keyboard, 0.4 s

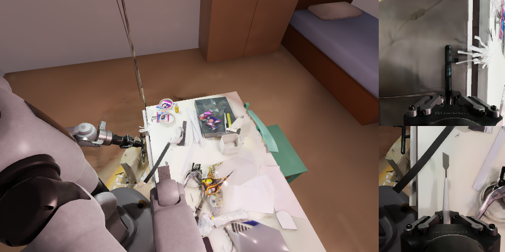R -87 810 261, -8 92 40, 98 1 18, 12. L -266 904 527, 74 65 18, 63 -76 15, 12. Camera 1260, 0 81 59, 100 0 0

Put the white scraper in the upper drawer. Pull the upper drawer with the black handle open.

R> a36 r11 w37 e1 x12 L> a49 s12 x12
